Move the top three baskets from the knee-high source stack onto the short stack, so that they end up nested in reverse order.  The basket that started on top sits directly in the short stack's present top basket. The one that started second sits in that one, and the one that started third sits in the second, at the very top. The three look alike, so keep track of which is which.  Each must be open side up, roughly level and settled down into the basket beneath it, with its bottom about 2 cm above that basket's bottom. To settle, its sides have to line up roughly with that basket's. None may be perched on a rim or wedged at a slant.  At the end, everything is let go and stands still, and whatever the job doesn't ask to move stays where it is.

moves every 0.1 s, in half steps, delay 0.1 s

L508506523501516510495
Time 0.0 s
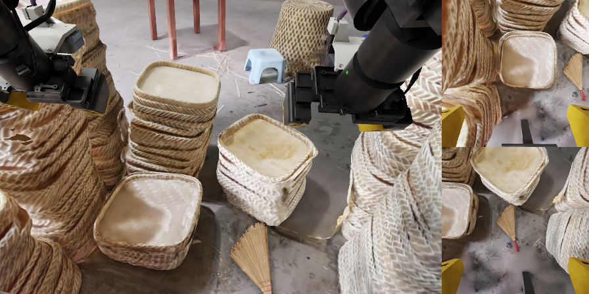C543 R544564328502588547600500496093 L442564336501590543600501494093

L516512547501532518495
L524520574502550530492
L527520592505560538494
L526514600507566542491
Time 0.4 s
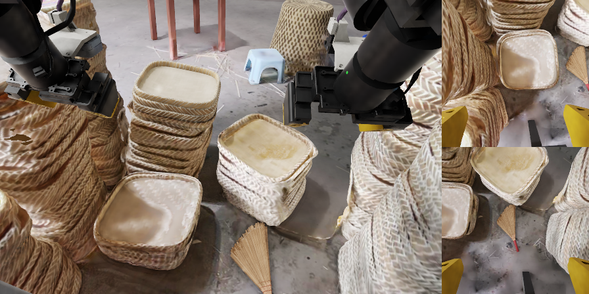C543 R544564328502588547600500496093 L446569343502592539596508475084

L522504605511568543494
L522498607515570543491
L524498604516570545494
L526500602514572545491
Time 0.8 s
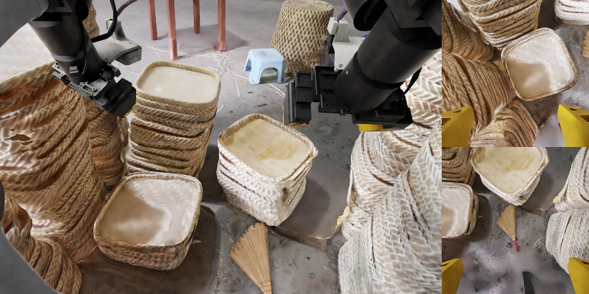C543 R544564328502588547600500496093 L450574358500592540580524444073

L526500604514572545494
L526502604512572545491
L526504604512572545494
L528504602512572545491
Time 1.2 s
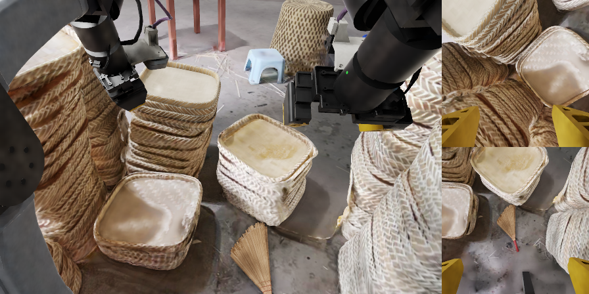C543 R544564328502588547600500496093 L455577373498590543550538422062

L530506600509574543494
L532508600510574545491
L534512602508574546494
L534524596505562540494
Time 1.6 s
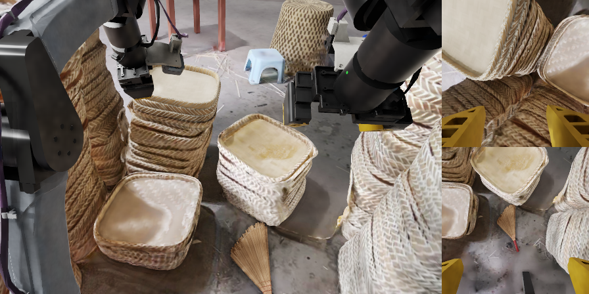C543 R544564328502588547600500496093 L460580389498588547512547413050

L531536588505552534500
L523546564500534524500
L520548551499522516500
L518536545501512510500
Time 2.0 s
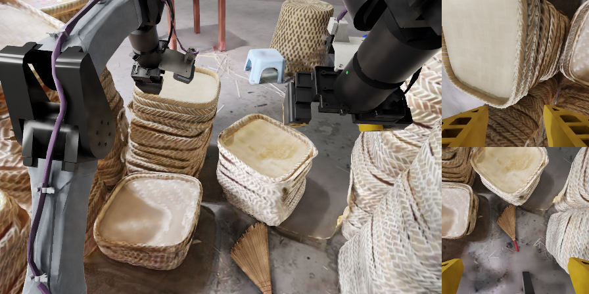C543 R544564328502588547600500496093 L464588401498588548488548413048

L517528541503506508500
L512514529504504506500
L509508513
L506500506
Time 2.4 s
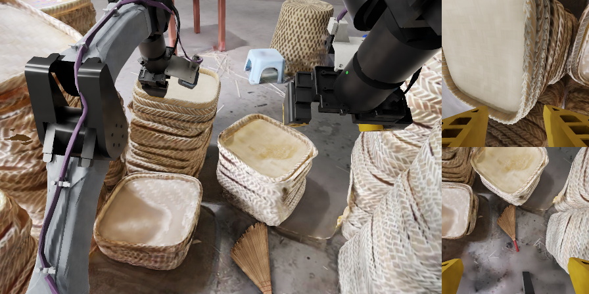C543 R544564328502588547600500496093 L466592405497587549486548413048

L504500506
L504500506
L504500506
L504500506
L504500506
L506500506
L504500506
L504500506
L504500506
L504500506
L507522508498502504500
L509540509496502504500
L511554511494500504500
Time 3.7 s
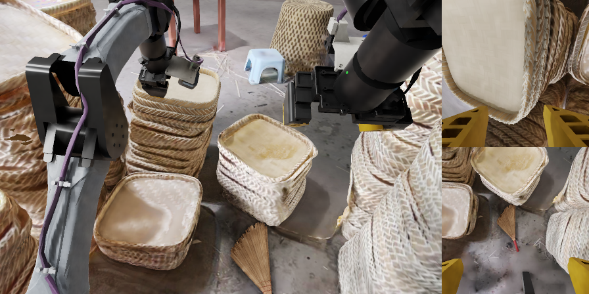C543 R544564328502588547600500496093 L466592406497587550485549414048

L509552507492500505500
L507546508494500504500
L506542506494500504500
L506540506494500504500
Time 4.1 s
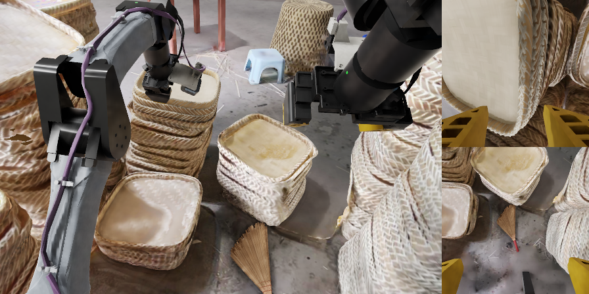C543 R544564328502588547600500496093 L467598407496588547484546413048

L506540506494500504500
L506540504494500504500
L504540504494500504500
L504540504494500504500
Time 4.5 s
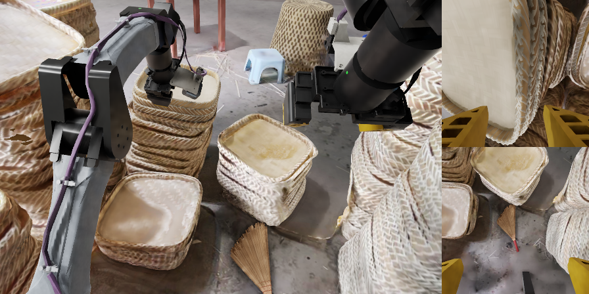C543 R544564328502588547600500496093 L467600407495588547484545412048

L504538504494500504500
L506534502494500504500
L506530500494500502500
L504526498
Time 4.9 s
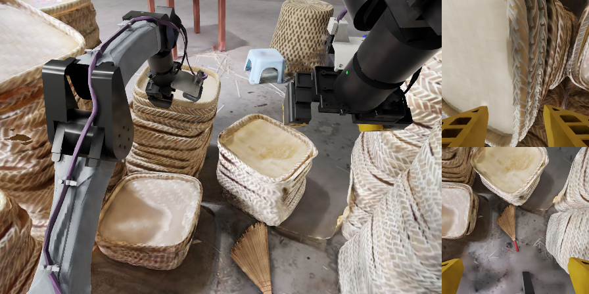C543 R544564328502588547600500496093 L467602408494589546483545412048

L502524498
L502524498
L502518500
L502518500
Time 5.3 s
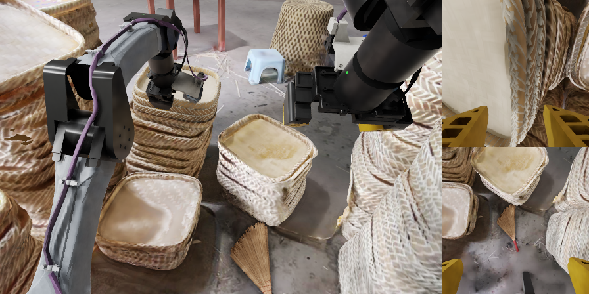C543 R544564328502588547600500496093 L468603408494589546483544412048

L502518500
L504518500
L502518500
L504518500
L504518500
L502518500
L502518500
L504518500
L504518500
L502518500
L502518500
L504518500
L504518500
L502518500
L502518500
L504518500
L504518500
L502518500
L502518500
L502518500
L502518500
L502518500
L502514500
L502508498
L502498498
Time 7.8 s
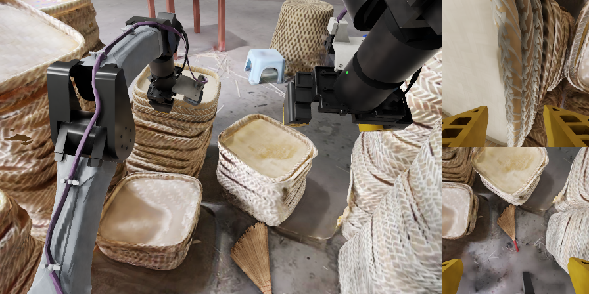C543 R544564328502588547600500496093 L468606408494590544483542411048

L502494498
L502494498
L502494498500500502495
L502494496500500500495
L502494496500500500492
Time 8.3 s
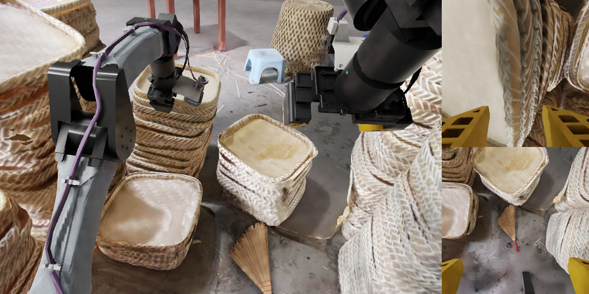C543 R544564328502588547600500496093 L468606408494590544483542411043

L502494496500500500492
L500494496500500500492
L500494496500500500492
L500494496500500500492
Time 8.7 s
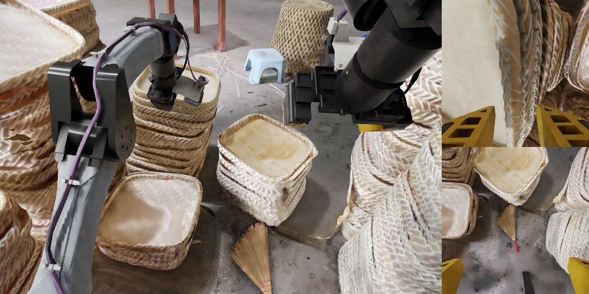C543 R544564328502588547600500496093 L468606408494590544483542411031

L500496496500500500492
L500496496500500500492
L500496496500500500492
L500494498500500500492
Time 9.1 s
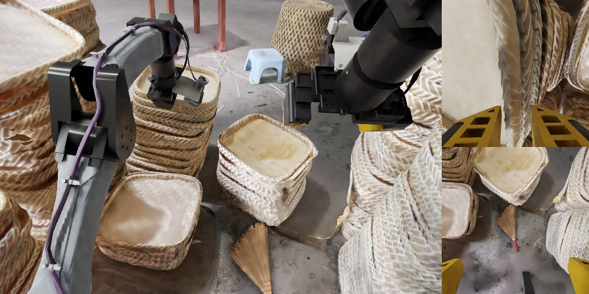C543 R544564328502588547600500496093 L468606408494590544483542411020

L502494498502500500492
L500494498502500500493
L500494498500500500495
L500494494500500500495
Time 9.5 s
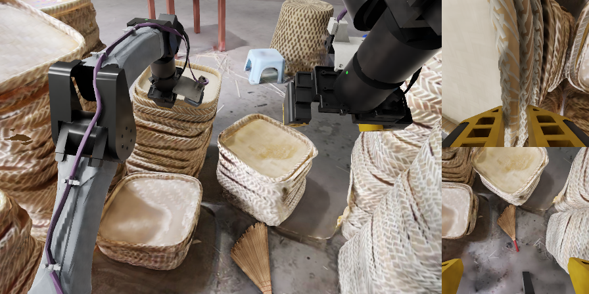C543 R544564328502588547600500496093 L468606408494589544483543411016

L500494494500500500506
L500462502510500499500
L501432510522500498500
L507392511534504495500
L511352513546506494500
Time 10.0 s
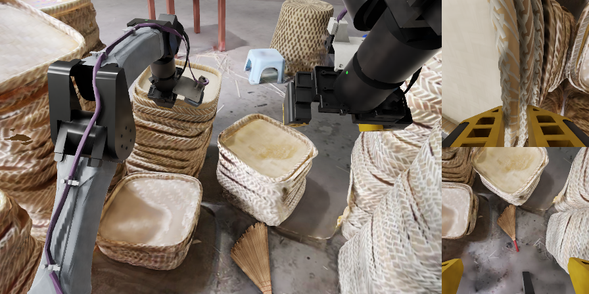C543 R544564328502588547600500496093 L468606408494589545483544412016

L556348494542520493500
L598354476535534491500
L639392455523546492500
L656432442511552493500
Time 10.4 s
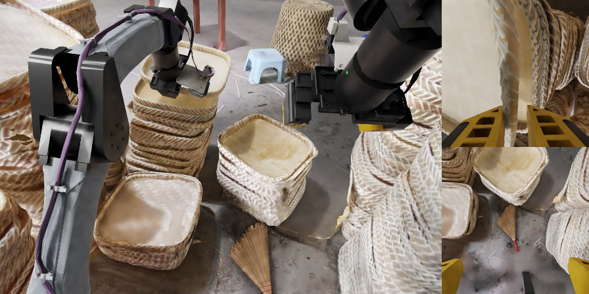C543 R544564328502588547600500496093 L478592404500584555473553420016

L657462434505554492500
L651470432503554492500
L641484433503548492500
L638490437503544490500
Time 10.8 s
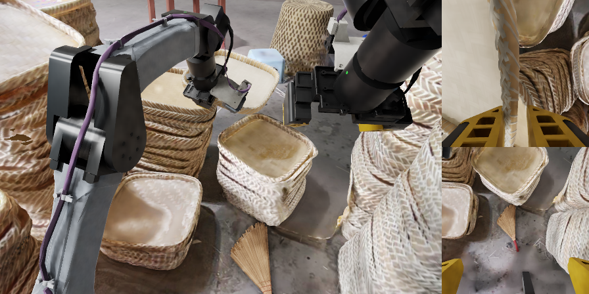C543 R544564328502588547600500496093 L503597392513587547452547426016

L618514449501536492500
L599534462499530492500
L561552481498518494500
L530574494494508498500
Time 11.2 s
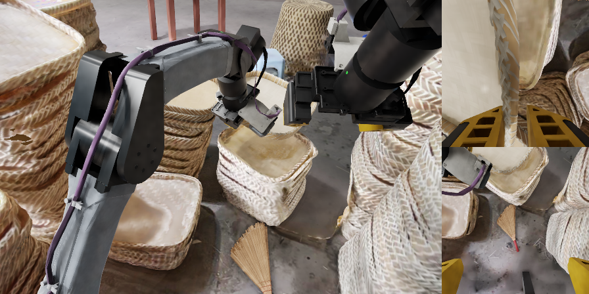C543 R544564328502588547600500496093 L519605382519589541440543433016

L512580503492504501500
L508580503492502501500
L506566502
L506550502500502496500
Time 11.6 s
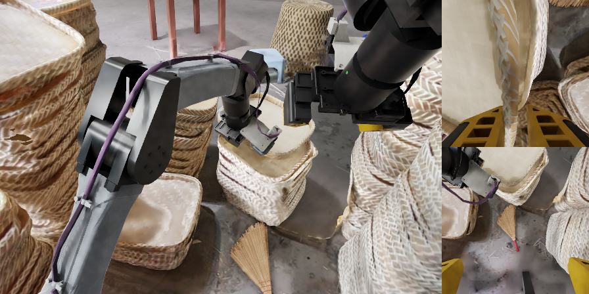C543 R544564328502588547600500496093 L518619380515593534438535430016

L509524507502502494500
L513502513505502492500
L515494515505502492500
L513494511503502492500
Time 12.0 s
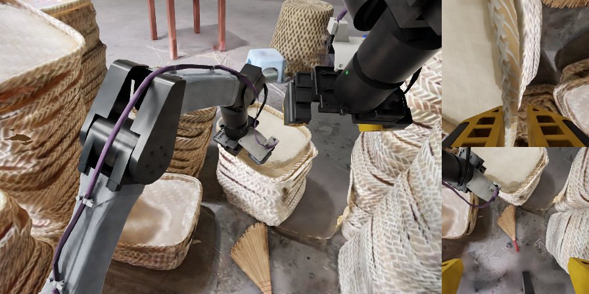C543 R544564328502588547600500496093 L518623380515593534438535430016

L511496509504502494500
L511494507504502494500
L511496507504502494500
L509496507502502494500
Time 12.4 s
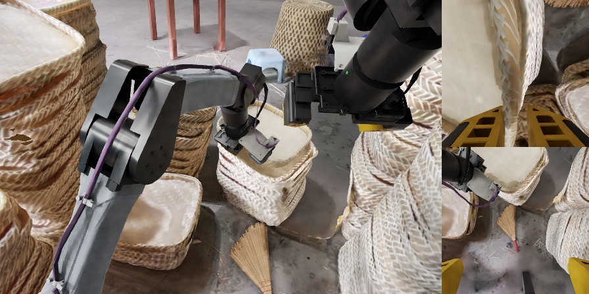C543 R544564328502588547600500496093 L518623380515593534438536430016

L508496505502502494500
L508496505502502494500
L508496505502502494500
L508496505502502494500
L508496505502502494500
L508496505502502494500
L508496505502502494500
L508498503
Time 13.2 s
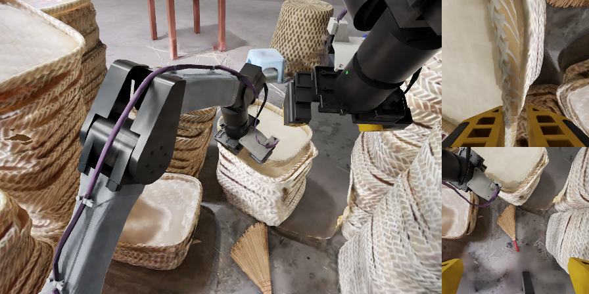C543 R544564328502588547600500496093 L519623381516592535438537431015

L504498502
hold
hold
hold
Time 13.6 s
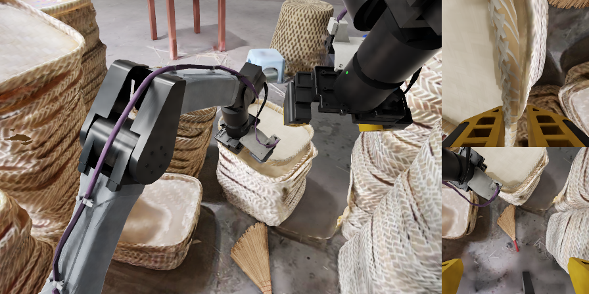C543 R544564328502588547600500496093 L519622381517592535438538431015

L504516506498502500500
L505534512
L507548515496502502500
L507548517
L508532519500502500500
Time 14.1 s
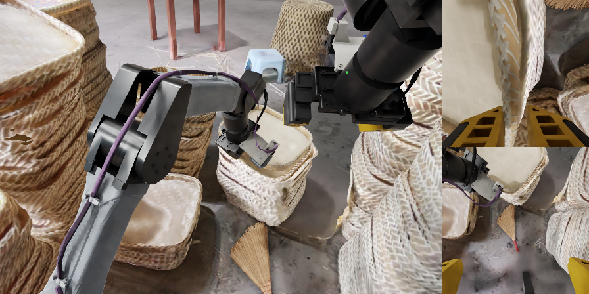C543 R544564328502588547600500496093 L519631381515594531437533430015

L510512523
L507510517502502500500
L507512515
L505514512
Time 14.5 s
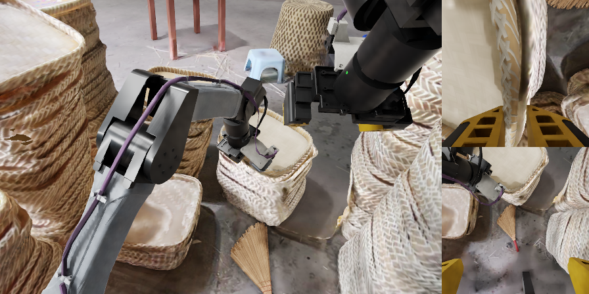C543 R544564328502588547600500496093 L521633383517593533437536431015

L501518510
L501520508496502502500
L499520508496502502533
L498522504496500502533
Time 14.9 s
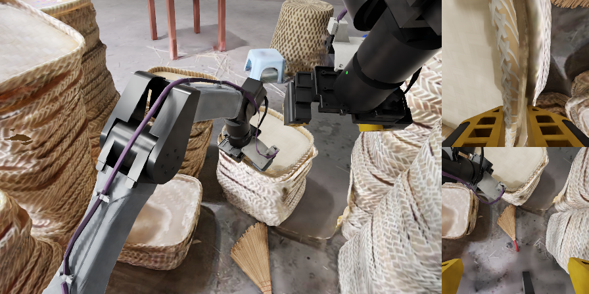C543 R544564328502588547600500496093 L522633385518592534436537433028

L494520498494500504518
L490522495492500505500
L492516495494500504500
L492510495494500504500
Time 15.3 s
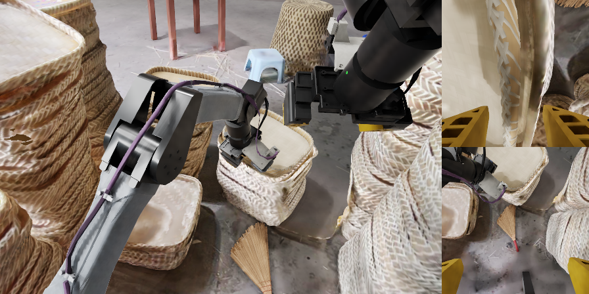C543 R544564328502588547600500496093 L522635385518592534436537433047

L492508497494500504500
L492508497494500504500
L492508497494500504500
L492508497494500504500
L492506497494500504500
L492506495494500504500
L491506493
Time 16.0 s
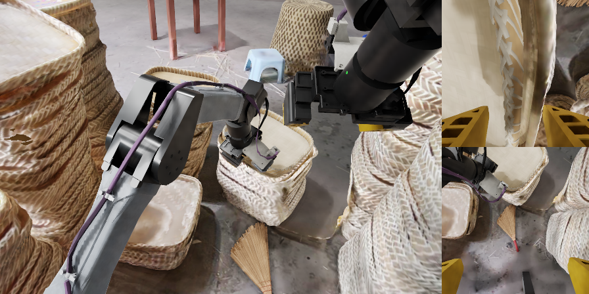C543 R544564328502588547600500496093 L523635386518592534436537433047

L489504493
L492504495
L492504495
L492476495498498500500
L492448495500498500500
L490408497504498496500
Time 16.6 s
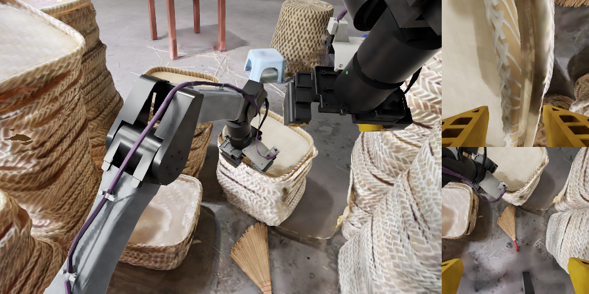C543 R544564328502588547600500496093 L522635385517593533435536433047

L488368501509498491500
L463334513515488489500
L440310525521478488500
L415306537525470488500
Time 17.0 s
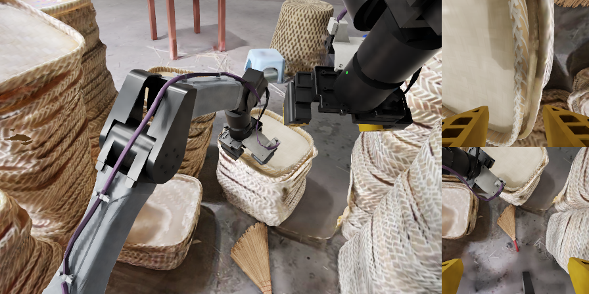C543 R544564328502588547600500496093 L520621386519591536438539433047

L399320540525462488500
L389336537525458490500
L386346535527456490500
L373372538524452494500
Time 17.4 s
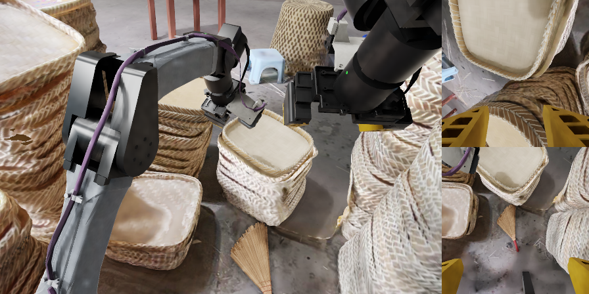C543 R544564328502588547600500496093 L506601394518585549452551429047

L361390543522448496500
L353416546518446499500
L349438542514446499500
L370466532508454501500
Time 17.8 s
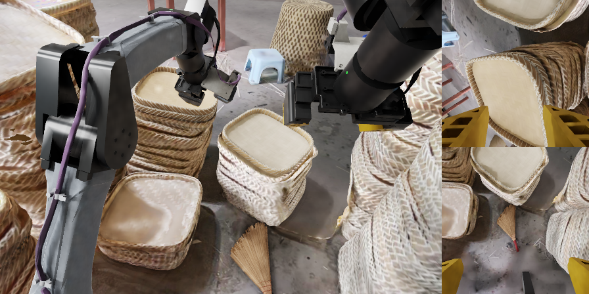C543 R544564328502588547600500496093 L486591403507581558469557424047

L390490527502462502500
L419516518496474504500
L439540515490482505500
L453550510486486505500
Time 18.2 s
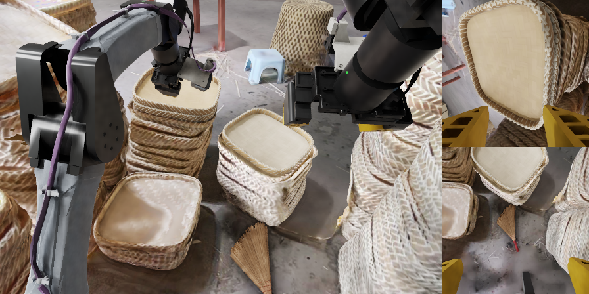C543 R544564328502588547600500496093 L473592407500581558479557421047

L460546507486488505500
L470522502490490503500
L476504500496492502500
L482494497498492502500
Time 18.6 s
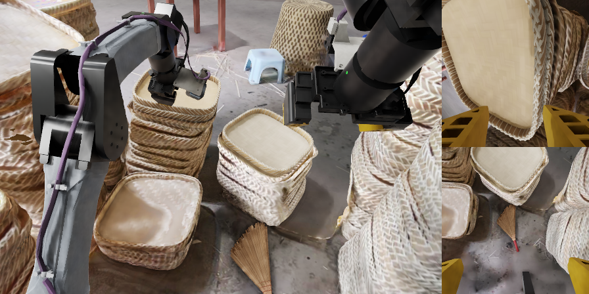C543 R544564328502588547600500496093 L470599408498585553480552417047

L482492497500492502500
L482492497500492504500
L482494497500492502500
L484494497500492502500
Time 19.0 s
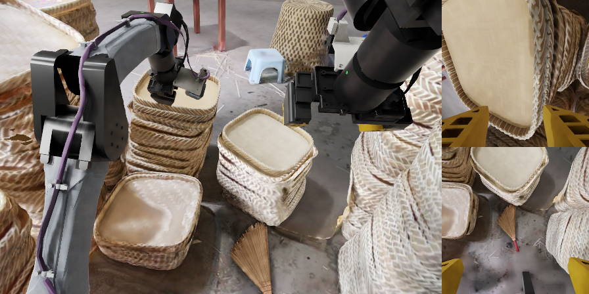C543 R544564328502588547600500496093 L470598408498585553480551417047

L484494497500492502500
L484494497500492502500
L484494497500492502500
L484494497500492502500
L484494497500492502500
L484494497500492502500
L484494497500492502500
L486494499500494502500
L488492499
L492492501
L494492500
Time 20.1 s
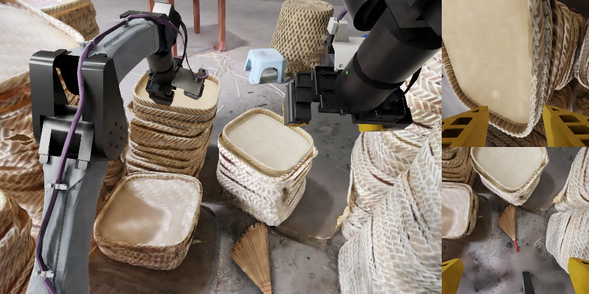C543 R544564328502588547600500496093 L469599408497585552481551416047

L494492500
L494494500
L494494500
L494494500
L494494500
L496494500
L496494500
L494494500
L496494500
L496494500
L492514501496496500500
L492528499492496501500
L490540499490496501500
L492538499490496501500
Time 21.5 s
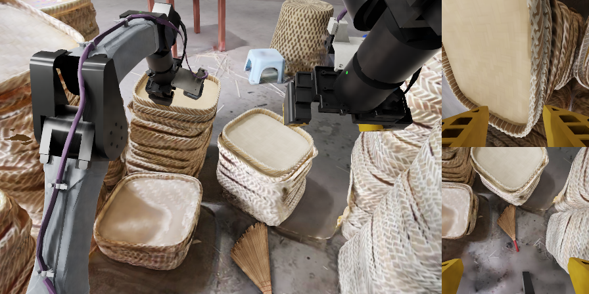C543 R544564328502588547600500496093 L468600408496586551482549415047

L492536499490498501500
L494530498492498499500
L496526498494498498500
L496524498494498498500
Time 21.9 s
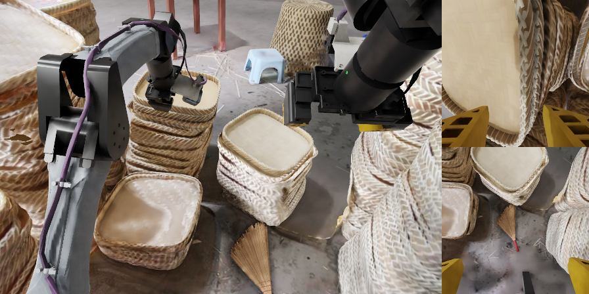C543 R544564328502588547600500496093 L467605407495588547483546413047

L498526498492498499500
L498532498492498499500
L498534498492498499500
L498524496494500498500
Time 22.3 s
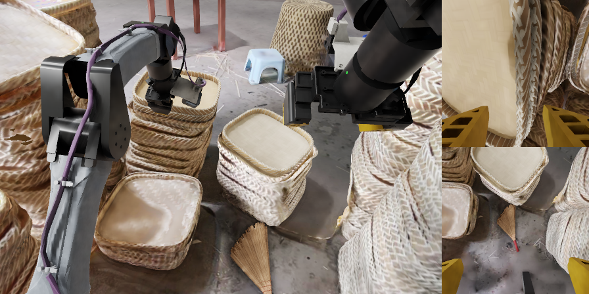C543 R544564328502588547600500496093 L467607408495589545483544412047

L498518496494500498500
L500516496
L500516496
L502514498
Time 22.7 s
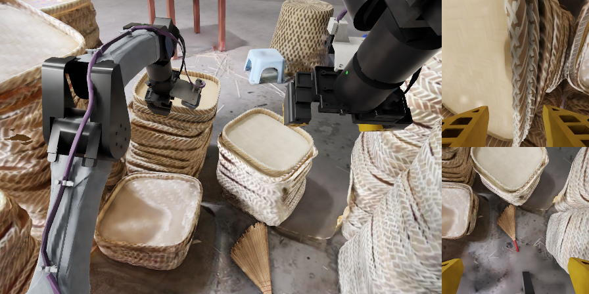C543 R544564328502588547600500496093 L466608407495590544483543411047

L502510498
L502508498
L502510498
L502510498
L502508498
L502508498
L502510498
L502508498
L502508498
L502508498
L502510498
L502510498
L502508498
L502508498
L502508498
L502508498498500498495
L502508498498500498495
L502508498498500498492
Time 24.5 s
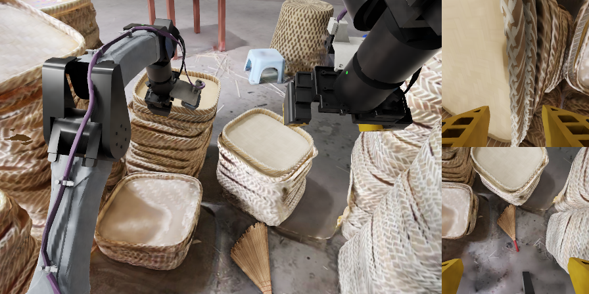C543 R544564328502588547600500496093 L466609407495590544483543411042

L504508498498500498492
L502508498498500498492
L502508498498500498492
L504508498498500498492
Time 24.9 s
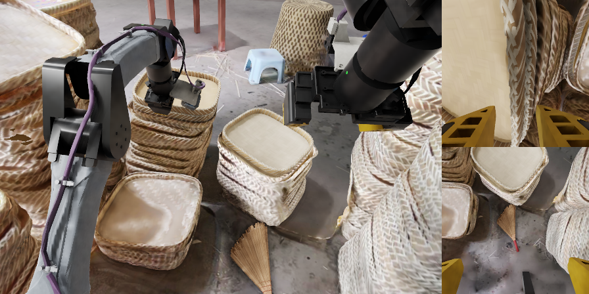C543 R544564328502588547600500496093 L466609407495590544483543411031

L502508498498500498492
L502508498498500498492
L504508498498500498492
L504508498498500498492
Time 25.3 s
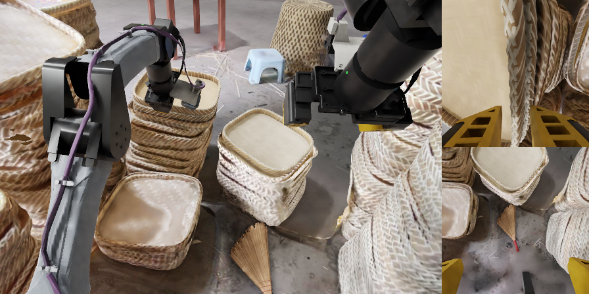C543 R544564328502588547600500496093 L466609407495590544484543411019

L502508498498500498492
L502508498498500498493
L504508498498500498495
L504508498498502498495
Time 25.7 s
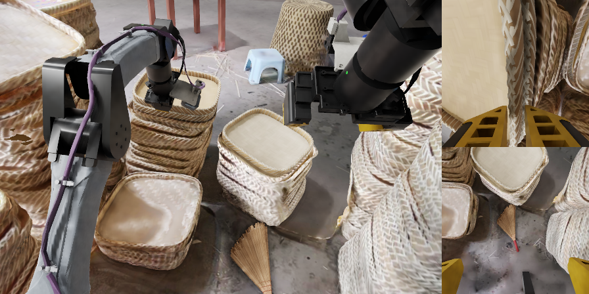C543 R544564328502588547600500496093 L466609407495590544484542411011

L504506498498502498495
L505478508510502497495
L505448514520502496506
L509410517530504494500
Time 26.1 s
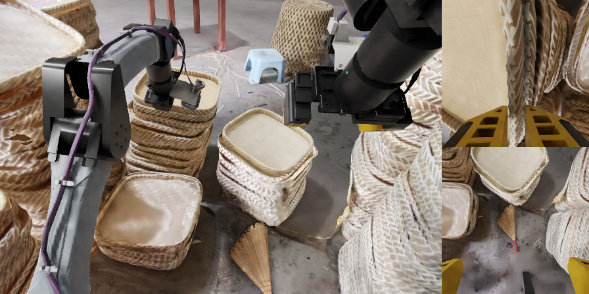C543 R544564328502588547600500496093 L466609407495590544484543411011

L511372517540506493500
L552362500540520493500
L593358487538532493500
L632384472530546494500
